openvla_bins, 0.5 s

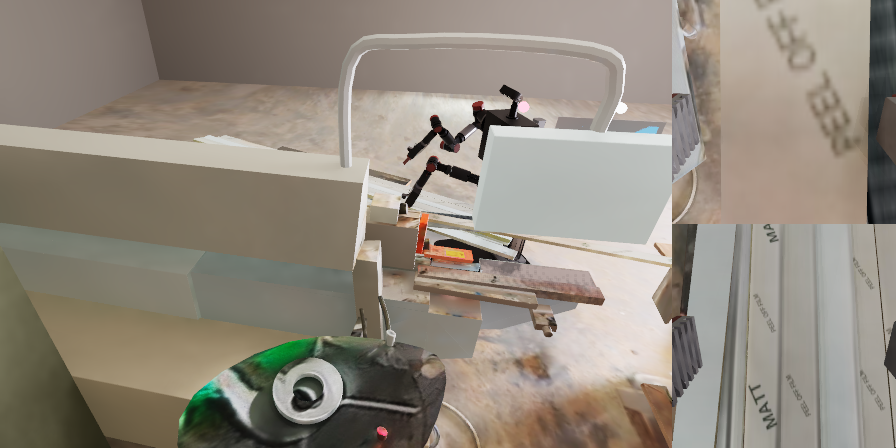R 451 -401 2573, -47 52 71, 57 -44 70, 70. L 379 -84 2253, -35 70 62, 36 -51 78, 69. Camera 1412, 0 -84 -55

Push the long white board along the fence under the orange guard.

128 128 128 128 128 128 255 128 132 130 128 128 128 255
